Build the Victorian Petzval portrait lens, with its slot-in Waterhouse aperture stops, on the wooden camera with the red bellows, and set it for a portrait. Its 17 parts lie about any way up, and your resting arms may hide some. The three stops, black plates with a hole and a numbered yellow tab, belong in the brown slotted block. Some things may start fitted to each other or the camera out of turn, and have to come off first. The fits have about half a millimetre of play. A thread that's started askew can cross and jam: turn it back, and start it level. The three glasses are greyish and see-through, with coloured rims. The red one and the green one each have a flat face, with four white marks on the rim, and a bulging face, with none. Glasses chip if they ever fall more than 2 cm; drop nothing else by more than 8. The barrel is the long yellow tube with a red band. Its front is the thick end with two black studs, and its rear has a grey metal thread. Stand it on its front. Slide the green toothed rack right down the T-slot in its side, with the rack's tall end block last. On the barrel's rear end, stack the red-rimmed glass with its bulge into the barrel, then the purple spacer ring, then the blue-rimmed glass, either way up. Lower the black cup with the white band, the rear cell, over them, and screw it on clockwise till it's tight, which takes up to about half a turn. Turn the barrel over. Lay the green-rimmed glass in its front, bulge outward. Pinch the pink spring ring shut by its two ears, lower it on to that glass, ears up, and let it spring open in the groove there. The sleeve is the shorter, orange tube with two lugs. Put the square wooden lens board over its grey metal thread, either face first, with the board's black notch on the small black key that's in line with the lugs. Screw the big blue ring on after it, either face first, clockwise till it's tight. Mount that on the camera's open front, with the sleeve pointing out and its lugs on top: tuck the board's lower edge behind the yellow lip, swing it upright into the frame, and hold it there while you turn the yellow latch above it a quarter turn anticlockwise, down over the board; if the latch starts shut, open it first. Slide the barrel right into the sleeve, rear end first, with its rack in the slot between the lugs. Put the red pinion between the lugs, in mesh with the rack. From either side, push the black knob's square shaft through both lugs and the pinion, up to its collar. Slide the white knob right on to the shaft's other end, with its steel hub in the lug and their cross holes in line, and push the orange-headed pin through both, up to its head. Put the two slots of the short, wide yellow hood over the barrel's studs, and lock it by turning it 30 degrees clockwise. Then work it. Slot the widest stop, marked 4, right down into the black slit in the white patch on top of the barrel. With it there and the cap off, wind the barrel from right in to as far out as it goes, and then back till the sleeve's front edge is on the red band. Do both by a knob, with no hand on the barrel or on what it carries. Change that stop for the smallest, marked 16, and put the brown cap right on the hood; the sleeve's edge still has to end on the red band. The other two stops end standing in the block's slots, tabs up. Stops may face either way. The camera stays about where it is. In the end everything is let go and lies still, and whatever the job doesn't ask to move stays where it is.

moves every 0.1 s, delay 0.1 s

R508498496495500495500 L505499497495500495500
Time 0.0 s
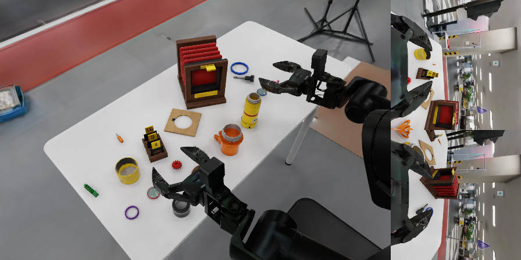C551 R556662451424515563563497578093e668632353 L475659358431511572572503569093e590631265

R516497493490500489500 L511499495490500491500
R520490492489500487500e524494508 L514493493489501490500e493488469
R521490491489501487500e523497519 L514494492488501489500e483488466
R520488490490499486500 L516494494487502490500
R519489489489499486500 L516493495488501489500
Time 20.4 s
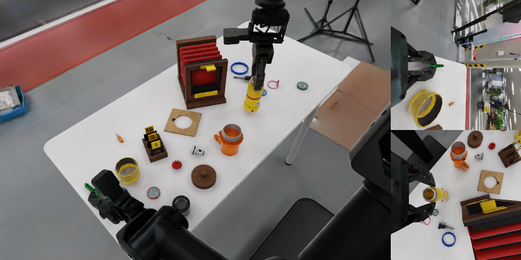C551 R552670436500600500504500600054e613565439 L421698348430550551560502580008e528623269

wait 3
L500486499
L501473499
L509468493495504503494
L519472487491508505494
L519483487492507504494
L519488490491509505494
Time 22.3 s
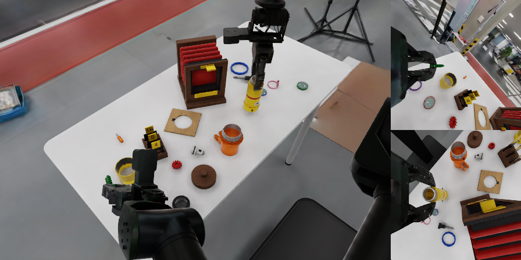C551 R551669436500600500504500600054e613563438 L441676341442560555581552527008e520593243

L518494501489514507494
L518494500489514507494
Re498495499 L518494499488514507494
Re498494499 L518494499489515507494
L517494500489515507494
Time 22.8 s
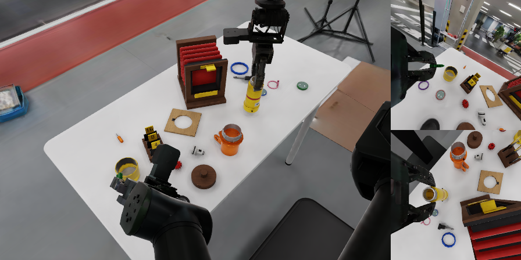C551 R552670436500600500504500600054e612562438 L449672341448564556575566495008e513579243

L517495500489515507494
L518494500490515507494
L517494499490516507494
L517495499490516507494
L517494499491515507494
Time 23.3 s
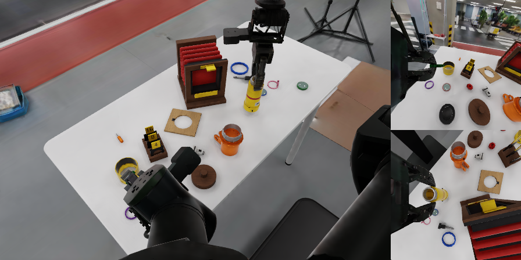C551 R552669436500600500504500600054e612561438 L456668341455568557560571463008e507561248

L518494500491515507494
L517493500491516507494
L517493500491516507494
R500497500500506500490 L516493499491516507494
R500494500500513500490 L517493499491516507494
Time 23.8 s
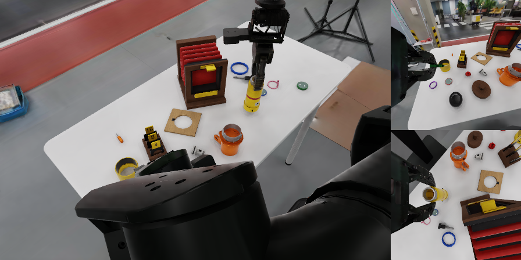C551 R552669435500600500505500600054e612561438 L464664342462572558536569437008e504547256

R500494500501517500490 L517494499492516507494
R501495498501518500490 L517494499493516507494
R501498491500518500490 L516494498493516507494
R501500486500518500490 L517494499493516507494
R502501483500517499490 L517493499493516507494
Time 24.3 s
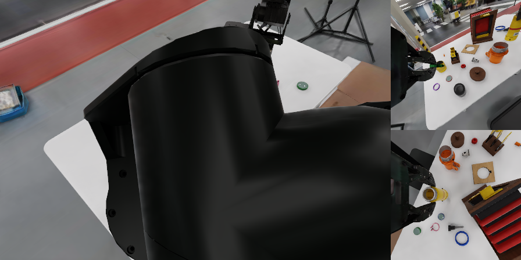C551 R550666431499600500536500593054e616561440 L472660342468575558505562422008e504535265

R503502482500517499490 L517493499493516507494
R502502481500517500490 L516493499494517507494
R503502480500517500490 L516494499494517507494
R503502480500517499490 L516494497494516507494
R501501479499517500490e512519503 L516493498494516507494
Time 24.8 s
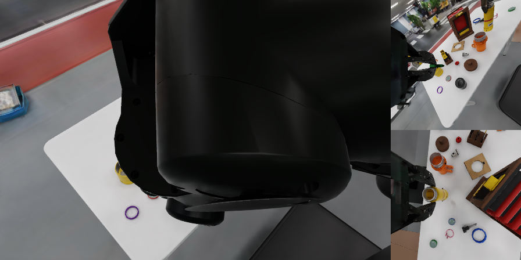C551 R550667423500600501565499576054e621563442 L480656342476578558472551419008e506524276

R500501479499517500490e512523503 L516493498494517506494
R501502476499517500490 L516493499495517507494
R500501476499517500490 L515493498495517507494
R501500478499517500490 L517494498495517506494
R501501479500517500490e504523498 L515493498496517507494
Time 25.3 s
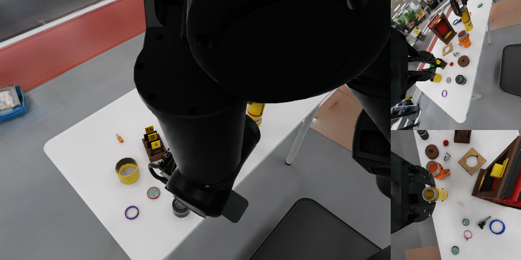C551 R550667413500600501586500551054e624570443 L487652342483581556441538428008e510516286

R501501477499517500490e502527496 L516493498496517507494
R500502474498518501490 L516494498496517506494
R500501477499517500490 L515493498497517506494e508491509
R500500476499516500490 L515493498497517507494e508492507
R500500478499517500490 L514492498497516507494
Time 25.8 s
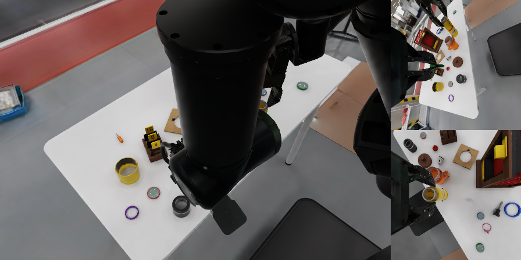C551 R550667403500600501598500520054e622579441 L496648342491583555417525450008e514511293

R500501477499517500490e488522489 L514492499498517506494
R500502477499517500490e486523487 L513492499498517507494
R501513481499511500490 L513494499497517507494
R500521489499504500490 L514495499497517507494e509492500
R501516497 L510503504498517507494e499501497
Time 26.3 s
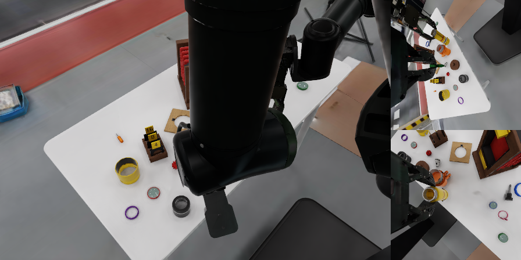C551 R549669394499600501600501494054e617587436 L503645341498585553403511479008e518507299

R502507500 L507510510499516506494
L504509508499510503494
L503509506499506501494
L502510506500505501494e491509496
L502510505500505501494e490509494
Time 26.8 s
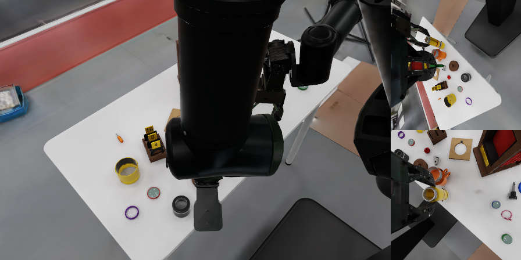C551 R550672393500600501600500493054e617589435 L506648344502586551400503499008e516509301

L502507505500504501494
L501507505500503501494
L502507504500503501494
L502507503500503501494
L502507504500503500494
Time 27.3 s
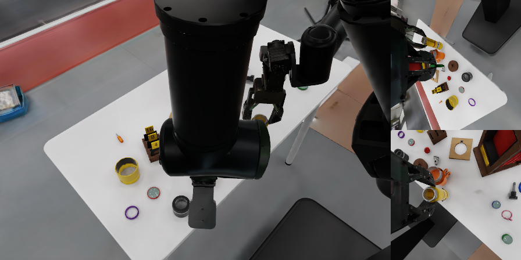C551 R550672393500600501600500493054e617589435 L506652346503586550400500506008e513513301

L501504503
L501501501
hold
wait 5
R501503499
R501506499
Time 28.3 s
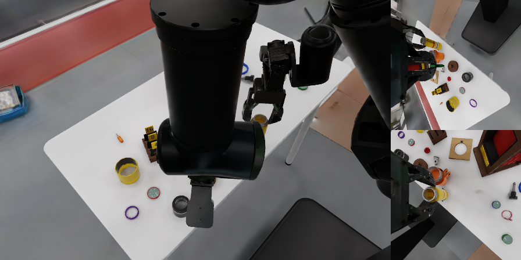C551 R550672393500600501600500493054e617589435 L506653347504586550400500508008e512514302

R502505499
R502505499
R501505499
R501505499
R501504499
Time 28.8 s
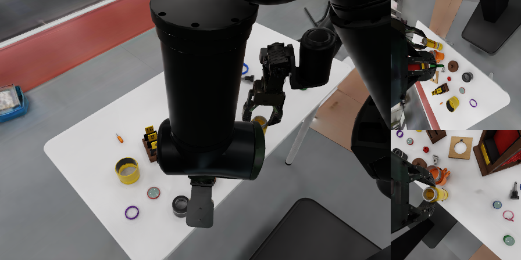C551 R550675394500600501600500493054e617590435 L506653347504586550400501508008e512514302

R501504498
R501504498
R501504498
R500500500
hold
R501500500
hold
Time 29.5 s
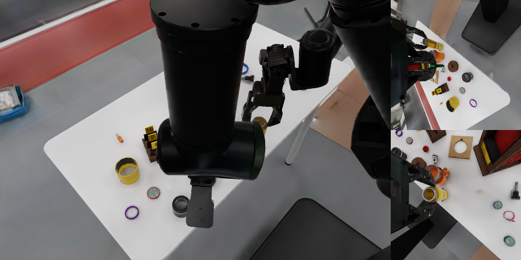C551 R550675394499600501600501493054e617591435 L506653347504586550400501508008e512514302

R501500500500500500520
R501500500500500500520
R501500499500500500517
R501501499500500500508
hold
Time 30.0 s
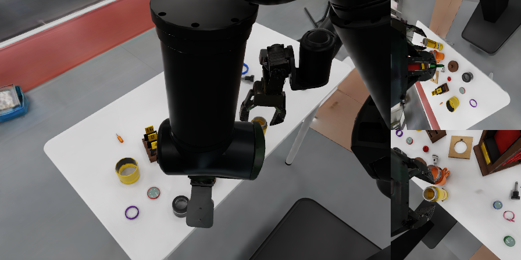C551 R550675394499600501600501493071e617590435 L506653347504586550400501508008e512514302

hold
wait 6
R501487500 L511501509
R501474500 L521502518
R499468501499500502500 L529502523
R500469501497501505500 L530502524e500502507
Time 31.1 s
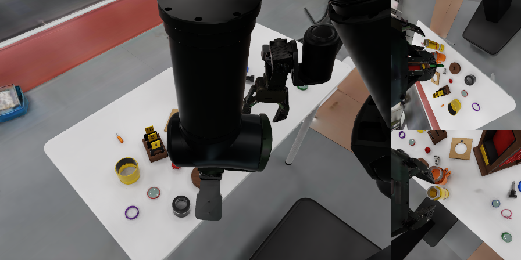C551 R551670393499600500600501493072e618588436 L511654352504586551400500507008e512514305

R502471501496501505500 L530502523e498503504
R505474501495501507509 L530501525
R506476501493501510509 L530501524
R509479500492501510507 L531502523
R509481500492502509509 L530502523e495509508
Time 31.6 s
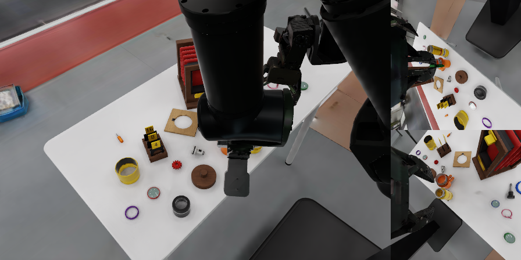C551 R553657394487599491599512490079e631586441 L524655364504586551400500507008e513516311

R508481500492502510507e543515500 L531502523e493512506
R508481500492501510505e545517496 L531500525
R510484498492501508507 L531501524
R507485500494502508506 L528502521e496513513
R506486501495502507500 L523502518500500500494e493514507
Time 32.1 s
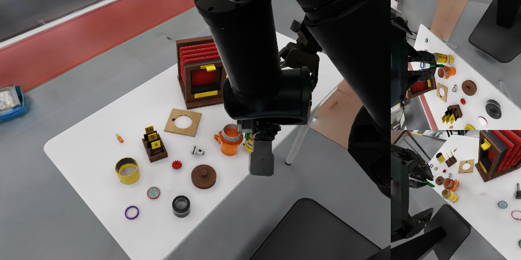C551 R557648393471593478595527485088e651590442 L538656375504586550400500507008e512520318

R505489501496501505500e524514491 L518501516
R502494501498500503500e515519490 L512500509
R502499498 L509500507
L507501508e494509500
L508501508e492511498
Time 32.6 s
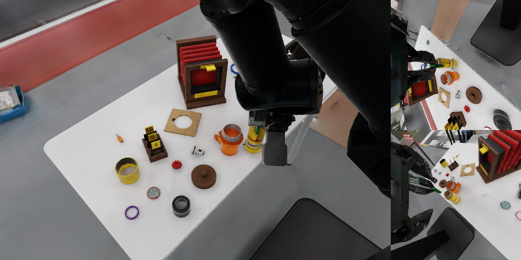C551 R559644394464590474593532483092e660594439 L545656381504586550400500507008e511524321

Re500510495 L507500507
Re500511494 L506500505
R499500498 L505500505
L505501505e495508500
L505501505e494509498
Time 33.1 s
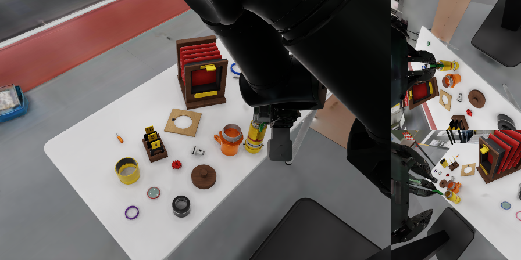C551 R559644394464590474593532483092e660597438 L549656384504586550400501507008e509528322

L503500503
hold
hold
hold
L497502500501501501494
L495503500
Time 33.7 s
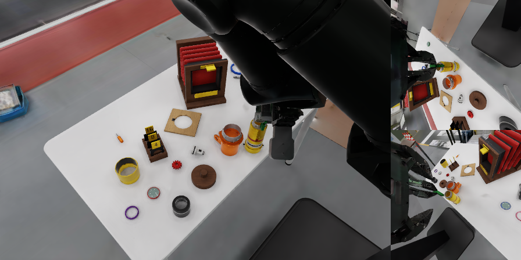C551 R559644394464590474593532483092e660597438 L550656385504586551400500508008e508530322

L495506499
L498506500
L500504500e495507498
L500502499e496505497
hold
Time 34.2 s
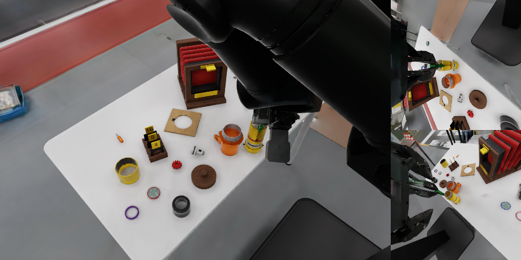C551 R559644394464590474593532483092e660597438 L548659385504586551400500508008e506532321

hold
hold
L500501501501501500494
L500503501
L500504500
L500503500
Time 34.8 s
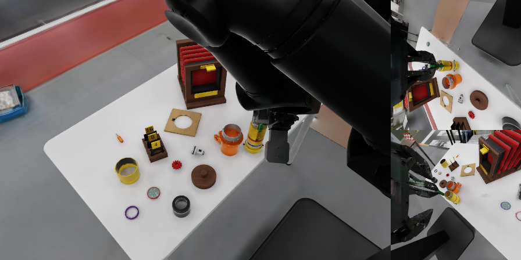C551 R559644394464590474593532483092e660597438 L549659385504585552400500509008e506533321

L500503500
L499503500e496507498
L499504500e495508498
L500504500
L500505500
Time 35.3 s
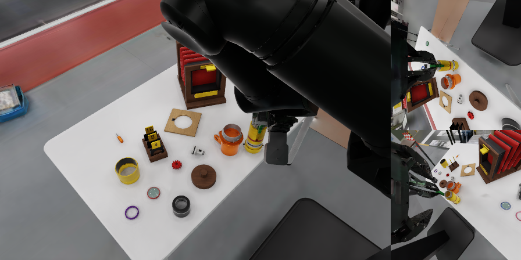C551 R559644394464590474593532483092e660597438 L548661385504585552400500509008e504535321

L500507500
L500506500
L500506500
L500506500
L500505500
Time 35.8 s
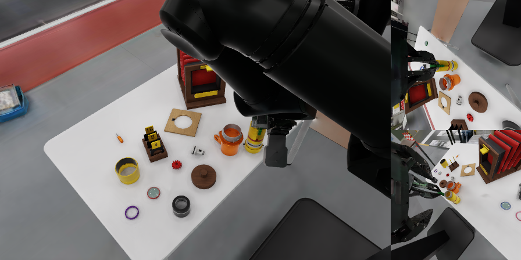C551 R559644394464590474593532483092e660597438 L549663385504585552400500509008e504538322

L500506500
L500507500e496510500
L500506500e496509499
L500506500
L500506500
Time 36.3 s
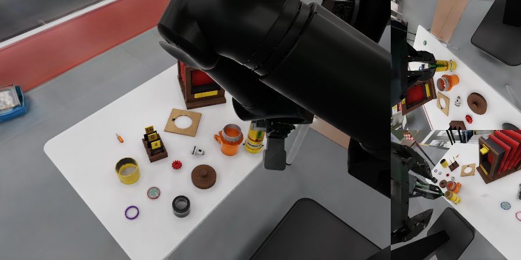C551 R559644394464590474593532483092e660597438 L548666385504585552400500509008e503541322

L500505500
L500506500
L500507500
L500506500
L500506500
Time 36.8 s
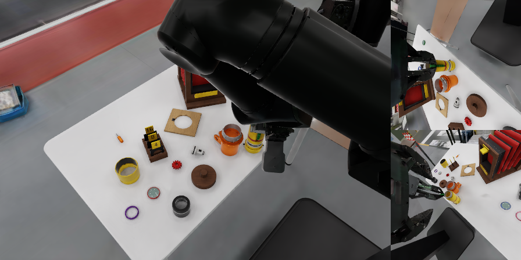C551 R559644394464590474593532483092e660597438 L549669385504585552400500509008e503544323

L500507500
L500500500
L500500500500500500494
hold
hold
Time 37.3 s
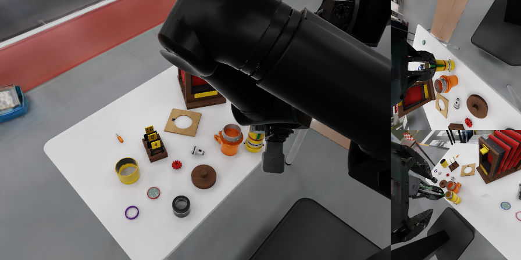C551 R559644394464590474593532483092e660597438 L549670386504585552400500509008e502545324

hold
hold
L500501500500500500514
L500501500500500500507
hold
hold
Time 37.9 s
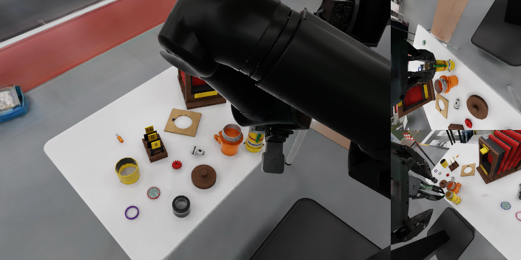C551 R559644394464590474593532483092e660597438 L549670386505585553400500509014e502545324

hold
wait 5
R499500504500497506500 L499489493
R498500507500493512500 L499478486
R501503513501492514494 L490476481498503502500
R501503513501492515494e537492490 L481479478496506503500
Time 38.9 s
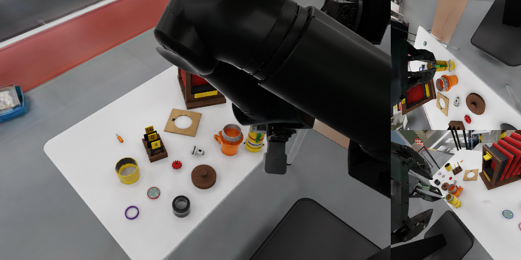C551 R557643395455585471589544490091e668595437 L548665382505585552400500510015e502541320

R502504512500493513492e529495490 L471492483494508505506
R501504511500494511494 L467505487493509506506
R501503510500495509500 L469508492494508505505
R500502509500495509500 L470509491494508505507
R499502510501494511500 L468511490493509506506
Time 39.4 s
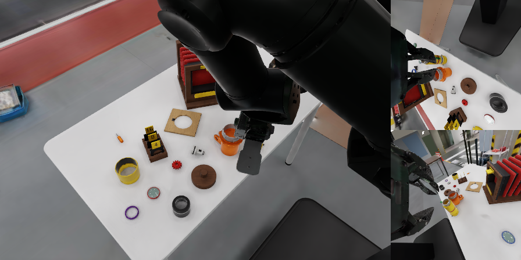C551 R557643399441572464577564502083e680590434 L536665374506591541403495525020e505530315

R500502510501495509500 L471510490493507505500e502498502
R501503510500495509494 L470509490493508505507e501500502
R499501509500494512494e504504496 L469511490493509505506
R500503510501495509495e502506496 L472510491494508504500
R499502509500495509494 L472511489493508504506
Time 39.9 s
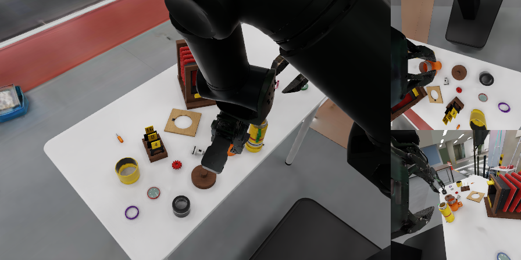C551 R556644403433560457562577511079e683589433 L521670369503596529410491542029e507529318

R498499508500494512500 L469512487492509505505
R499501509500495510500 L472511489493508505500
R499501509500495510495 L472511489493508505507e496509502
R497500509500494512500 L470512487492509505506e494512501
R497500509501495510500 L475510491494507504500
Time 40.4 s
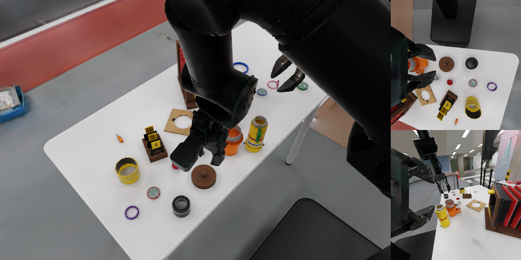C551 R556644405427546449544588517073e681593432 L506676362498599515419490557036e507531321

R497499510501495510500 L475511491493508504506
R497497510500493512500 L470512487492510504505
R497498510500495510500 L472511488493508504500e495513501
R496498510500495510494 L473511487493507505507e493514500
R497498509501493512494 L473513489493509504506
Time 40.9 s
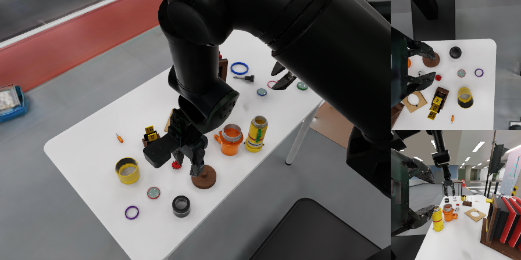C551 R555644409426532441524595522070e675598432 L491681356492600503430492571043e506536324

R496498510501495510495 L476511490493508504500
R496496509500495511495 L473511488493507504506
R497496508500494511500 L473511488493508504505e495516501
R496497508500495509500 L474511488493507504500e493516498
R497497506500498506500 L488508493496504502500
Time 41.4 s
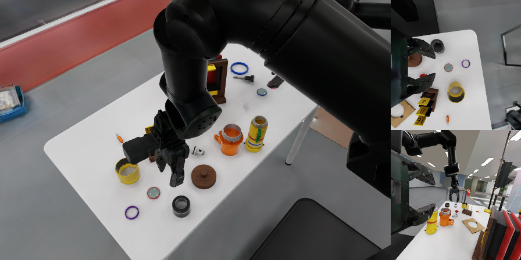C551 R555644413429518432502597524063e667602433 L477686351484598493443497582051e505542327

R498498504500497506500 L491506496497503502505
R499499504500496507500 L489505495497504502505
R497498504500497506500 L488505494497504502500e495509495
R498499503500497505500 L491504494497503501500e494509493
R498499503500498505500 L495504497498501500500
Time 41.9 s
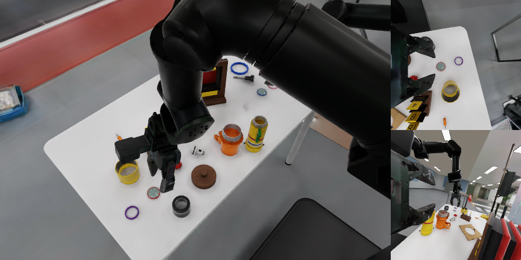C551 R554644415431510428490597523063e662604433 L471688348479597488449499586056e503547327

R498499503500498504500 L495503499499502501500
R499499502 L496503498
R498498504501497506493 L498502499
R498498506501494511493
R497499505500495509495 Le495504493
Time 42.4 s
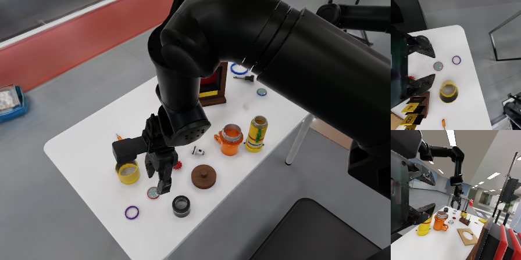C551 R554643416434504425480595523060e659604434 L469689348478597487451500587056e503548326

R497500503500498504500 Le495503492
L503501499
L503501499
L502500499
hold
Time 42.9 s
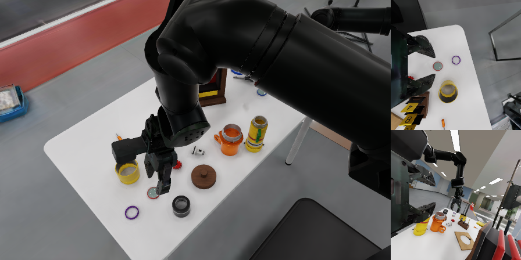C551 R553644417437501423474594522056e655605434 L468690347478597487451500587056e502549324

hold
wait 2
L498509501
L496516501500501500500
L497515499
L499512499
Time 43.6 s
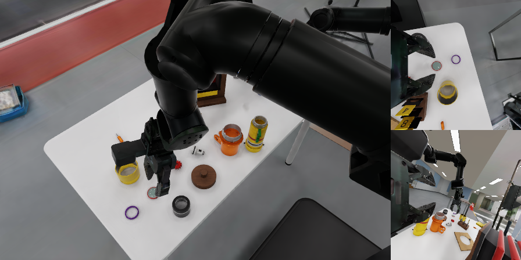C551 R553643417437500423473594522056e655605434 L467693347478597487451500587056e501552325

L498511500
L499510500
L499507500
L499507501e497508495
L499507500e497509495
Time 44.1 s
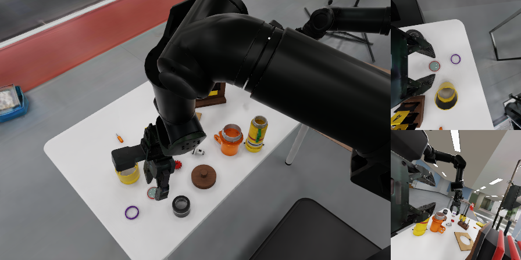C551 R553643417437500423473594522056e655605434 L466697347477597487452500588056e501556325

L500508498
L499508499
L499505500
L500503500
hold
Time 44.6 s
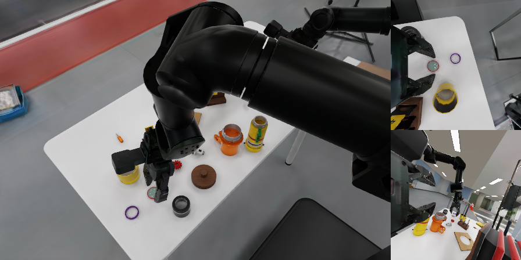C551 R553643417437500423473594522056e655605434 L466700347478597487451500587056e500559324

L500501500500501500460
L501500501500501500460
L501500500500500500460
L501501500500500500462
L500501500500500500462
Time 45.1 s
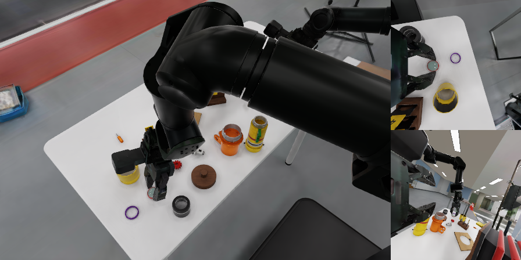C551 R553643417437500423473594522056e655605434 L466700347477597487452500588040e500559324

L500500500500500500462
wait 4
R494499492 L501487501
R488499485 L501474501
R486499481 L508470508507500499490
R487500481 L516473514513499497490
